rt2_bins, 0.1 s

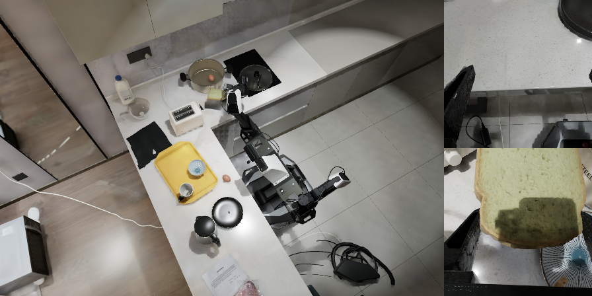R 54 -590 159, 56 -57 -60, -64 -76 12, 83. L 159 332 139, 91 0 -41, -1 -100 -2, 100. Camera 670 590 1865, -21 -42 -88, -89 45 0

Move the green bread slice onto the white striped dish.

0 118 124 122 129 127 122 71 128 128 128 128 128 128 1
